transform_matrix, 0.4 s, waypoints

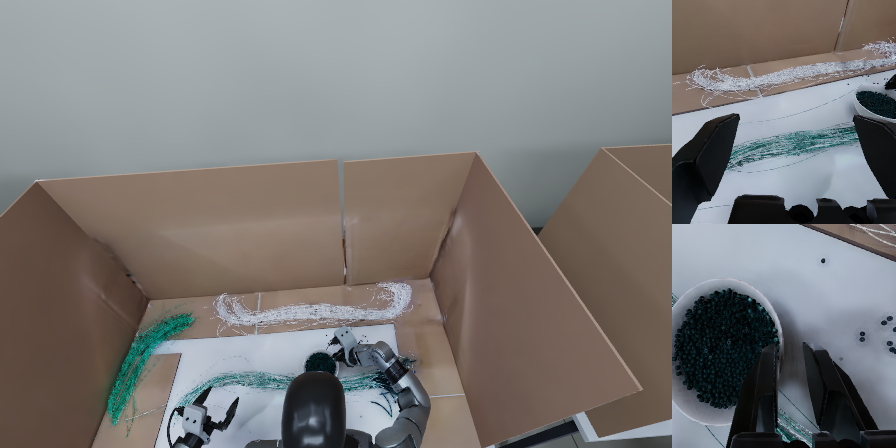R 302 -26 51, 31 54 -78, 57 -76 -29, 17. L 156 288 179, 91 -33 -26, -33 -94 4, 82. Camera -67 -36 1089, 68 0 -73, -2 -100 -2
right matrix: 0.757 0.574 0.313 0.302 0.357 -0.765 0.537 -0.026 0.547 -0.294 -0.784 0.051; gripper: 0.017
left matrix: 0.255 -0.334 0.908 0.156 -0.053 -0.942 -0.331 0.288 0.966 0.036 -0.258 0.179; gripper: 0.082

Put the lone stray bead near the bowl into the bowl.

right matrix: 0.755 0.576 0.315 0.306 0.349 -0.758 0.551 -0.031 0.556 -0.306 -0.773 0.079; gripper: 0.018
